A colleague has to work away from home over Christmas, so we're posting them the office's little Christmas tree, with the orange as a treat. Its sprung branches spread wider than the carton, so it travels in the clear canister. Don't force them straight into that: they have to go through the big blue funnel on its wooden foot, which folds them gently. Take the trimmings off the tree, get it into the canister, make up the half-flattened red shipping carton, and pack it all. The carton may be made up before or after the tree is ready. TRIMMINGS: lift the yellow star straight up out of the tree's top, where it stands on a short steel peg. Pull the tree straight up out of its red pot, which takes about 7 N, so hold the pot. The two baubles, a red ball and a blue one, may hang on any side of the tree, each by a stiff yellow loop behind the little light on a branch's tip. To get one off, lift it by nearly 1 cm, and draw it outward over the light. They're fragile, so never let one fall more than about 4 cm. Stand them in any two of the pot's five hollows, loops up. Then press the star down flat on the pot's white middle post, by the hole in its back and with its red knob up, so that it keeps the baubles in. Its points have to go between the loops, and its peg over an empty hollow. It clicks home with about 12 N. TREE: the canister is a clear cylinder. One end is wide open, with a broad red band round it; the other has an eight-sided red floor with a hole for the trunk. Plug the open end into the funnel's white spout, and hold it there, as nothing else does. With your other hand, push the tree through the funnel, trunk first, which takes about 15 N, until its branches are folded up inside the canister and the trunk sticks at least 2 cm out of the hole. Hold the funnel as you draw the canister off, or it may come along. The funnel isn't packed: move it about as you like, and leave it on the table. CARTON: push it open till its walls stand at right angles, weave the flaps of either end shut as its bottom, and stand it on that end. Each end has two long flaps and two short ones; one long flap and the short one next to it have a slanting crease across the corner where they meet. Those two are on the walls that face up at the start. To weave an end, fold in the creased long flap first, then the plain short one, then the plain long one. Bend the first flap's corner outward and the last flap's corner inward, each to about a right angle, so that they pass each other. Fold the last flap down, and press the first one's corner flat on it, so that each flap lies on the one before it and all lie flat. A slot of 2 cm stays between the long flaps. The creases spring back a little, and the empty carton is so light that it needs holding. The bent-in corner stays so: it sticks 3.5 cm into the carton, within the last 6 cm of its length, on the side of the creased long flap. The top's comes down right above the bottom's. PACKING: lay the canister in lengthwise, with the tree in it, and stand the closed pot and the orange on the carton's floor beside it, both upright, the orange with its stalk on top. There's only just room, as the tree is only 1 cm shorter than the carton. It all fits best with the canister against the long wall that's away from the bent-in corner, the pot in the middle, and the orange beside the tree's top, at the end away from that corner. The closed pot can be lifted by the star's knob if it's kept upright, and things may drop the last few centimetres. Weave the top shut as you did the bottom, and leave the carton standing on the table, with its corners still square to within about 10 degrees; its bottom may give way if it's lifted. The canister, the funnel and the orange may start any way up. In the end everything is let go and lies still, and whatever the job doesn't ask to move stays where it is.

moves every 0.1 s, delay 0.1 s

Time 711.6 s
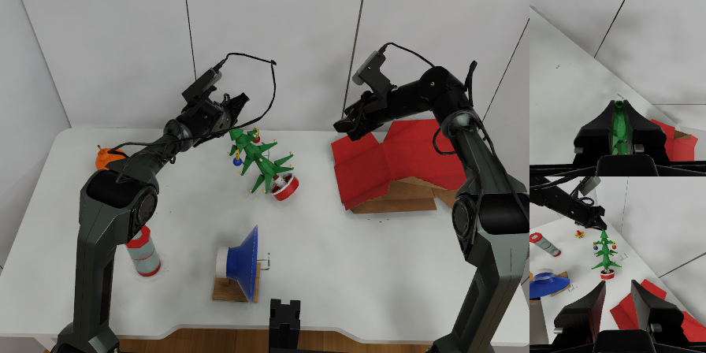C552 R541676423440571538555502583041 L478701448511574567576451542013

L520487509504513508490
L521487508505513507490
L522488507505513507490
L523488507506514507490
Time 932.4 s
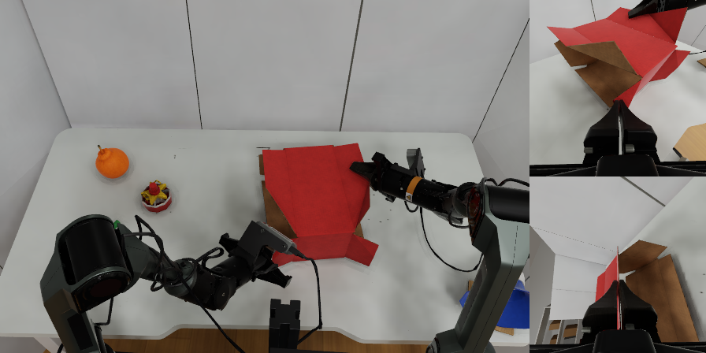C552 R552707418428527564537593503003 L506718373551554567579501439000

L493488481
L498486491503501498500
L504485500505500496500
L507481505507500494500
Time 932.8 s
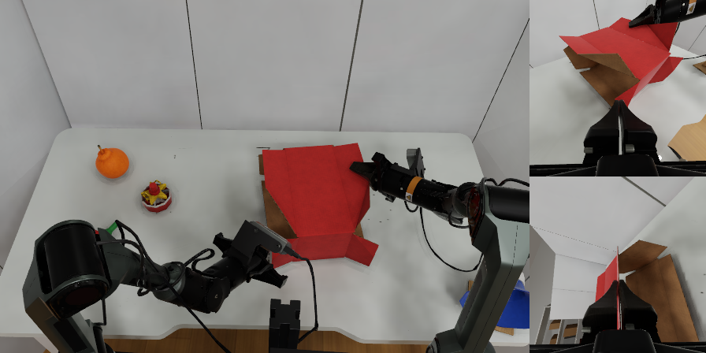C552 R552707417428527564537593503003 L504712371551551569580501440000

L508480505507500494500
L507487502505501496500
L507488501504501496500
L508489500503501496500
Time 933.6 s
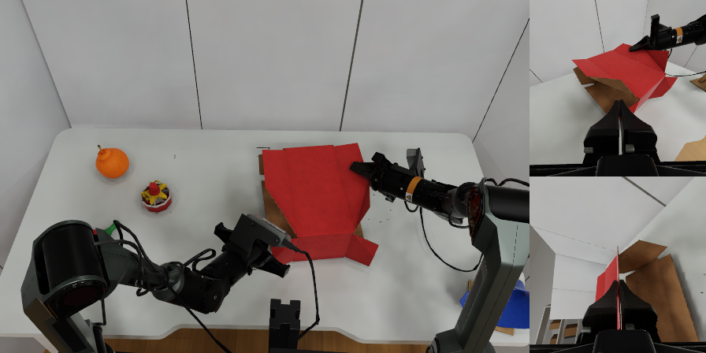C552 R552707417428527564537593503003 L506704375554538575581502441000

L507490501502501497500
L507492500502501497500
L507494499
L507496498
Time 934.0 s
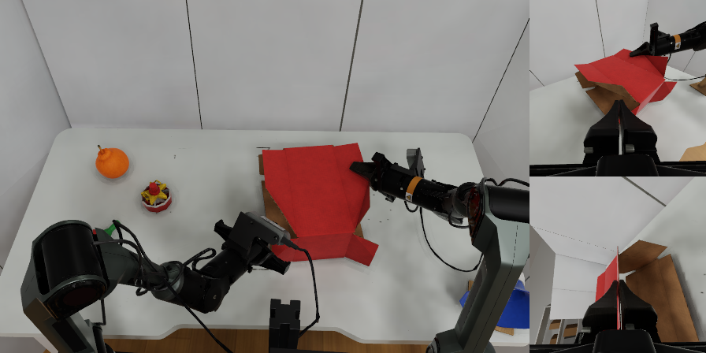C552 R552707417428527564537593503003 L506702376554534577581501442000

L507498497
L506499497
L506499497
L506500497
L506500497
L506499497
L506500497
L506500497
L506500497
L506500497
L506500497
L505500497
L504500498
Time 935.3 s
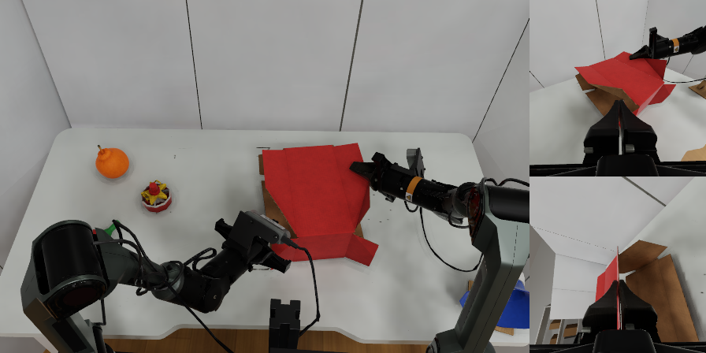C552 R552707417428527564537593503003 L506701376555533577581501442000

L503501498
L503501498
L502502498
L502502498
L502502497
L502502497
L502502498
L502502498
L502502498
L505502500
L508501502
L510501504
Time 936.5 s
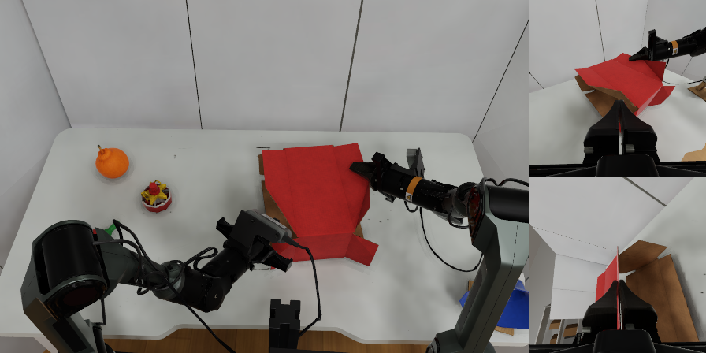C552 R552707417428527564537593503003 L507700376555532577581500442000

L510502505
L511502505
L512501505
L512502506
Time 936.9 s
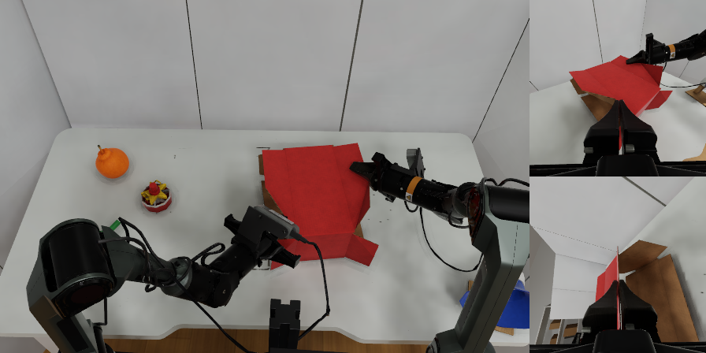C552 R552707417428527564537593503003 L511699378556531576581499441000

L511503507
L510505508
L510506508
L510508508
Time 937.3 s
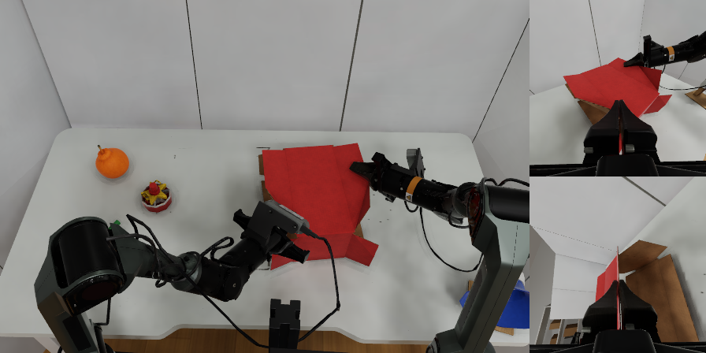C552 R552707417428527564537593503003 L515698379557531576580499441000

L510510508
L506509505
L502507502
L486503494
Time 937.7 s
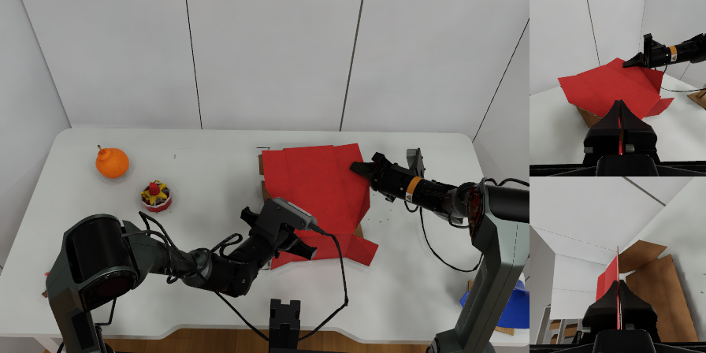C552 R552707417428527564537593503003 L519699382556532576581499441000

L473501487498500503500
L472506489492502505500
L478510495486504507500
L487518498482506510500
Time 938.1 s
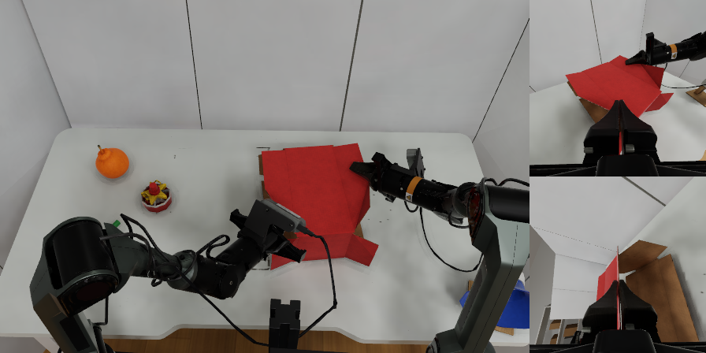C552 R552707417428527564537593503003 L513699380556534576581499441000

L492523497480508512500
L497522496480509511500
L498520493480510510500
L498518491481511510500
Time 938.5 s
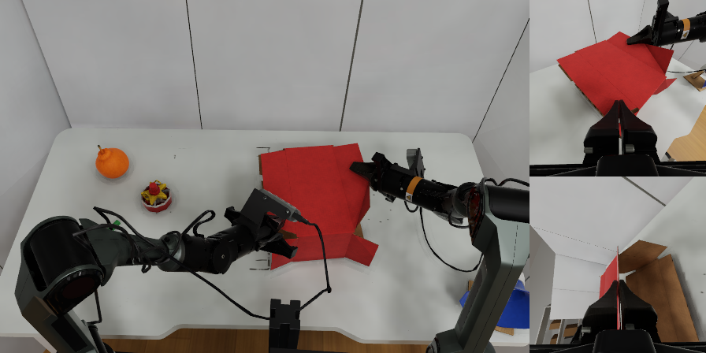C552 R552707417428527564537593503003 L510704380556554563577494437000

L498516488481513509500
L497515485480514509500
L495515482479514508500
L494515480479515508500
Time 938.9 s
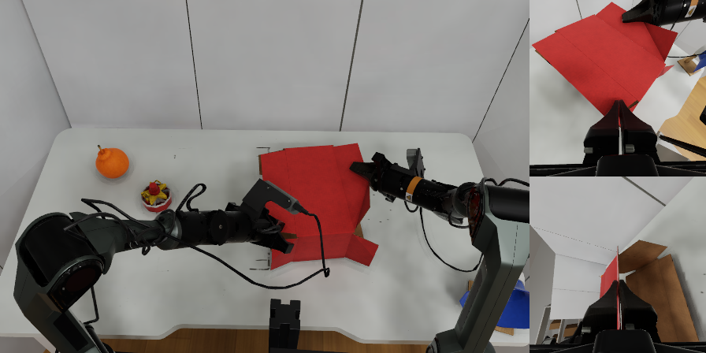C552 R552707417428527564537593503003 L509708378557571542570485430000

L493514479480516508500
L494511483486512506500
L494509484487511504500
L494506487488510503500
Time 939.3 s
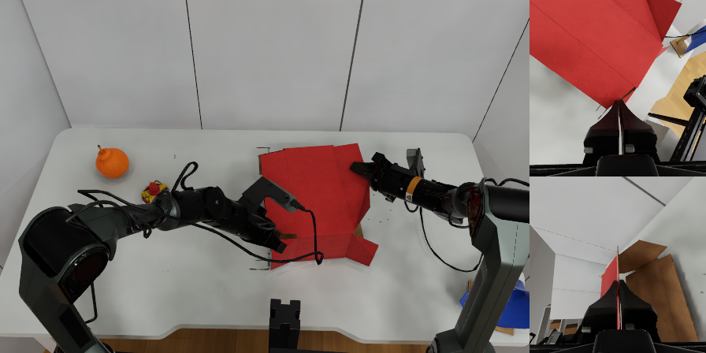C552 R552707417428527564537593503003 L507711374556580520562476426000

L495504487487511503500
L497505488487509503500
L498507488487509503500
L497509489489508503500
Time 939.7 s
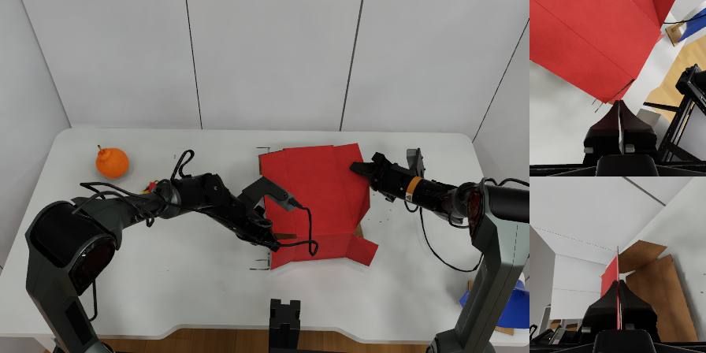C552 R552707417428527564537593503003 L506712372555584506557468424000

L498506492492506502500
L498503493495505501500
L499501494497504500500
L500501495498503500500
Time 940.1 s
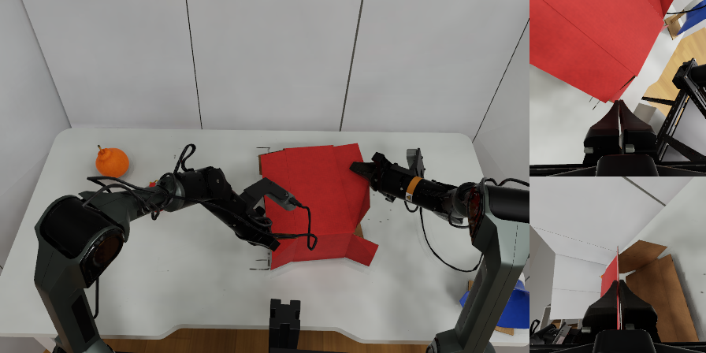C552 R552707417428527564537593503003 L505714371553585498555464424000

L500501495
L500501495
L500501495
L500501495
L500501495
L500501495
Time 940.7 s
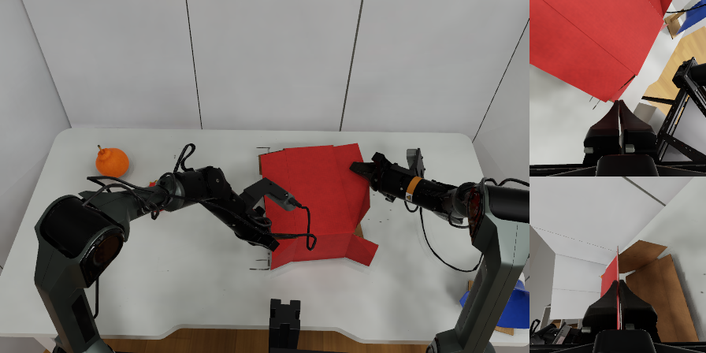C552 R552707417428527564537593503003 L505714371553585497554464424000

L500501496
L501500498
hold
hold
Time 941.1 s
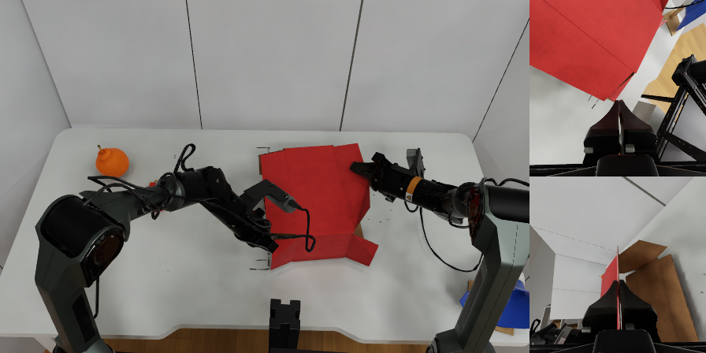C552 R552707417428527564537593503003 L505714370553585496553463423000

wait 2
L495500497507495500500
L489501494513491501500
L487502496519488501500
L490501499522487500500
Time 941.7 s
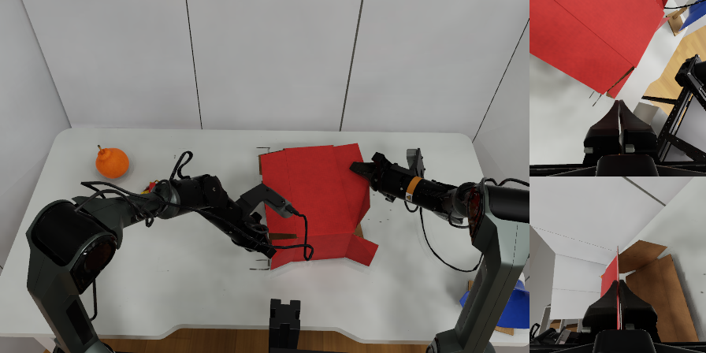C552 R552707417428527564537593503003 L503714368552585504557469424000

L492500501524488498500
L494499502524489496500
L496497503524491494500
L498496504525492492500
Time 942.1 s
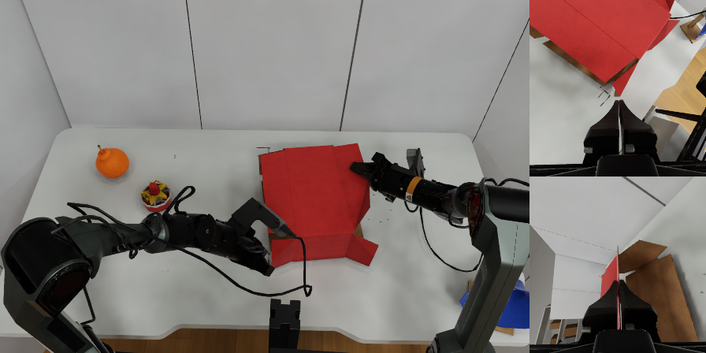C552 R552707417428527564537593503003 L500716367551581530565487425000

L500495505525493490500
L502494505524494488500
L505494505523496485500
L507496504522497484500
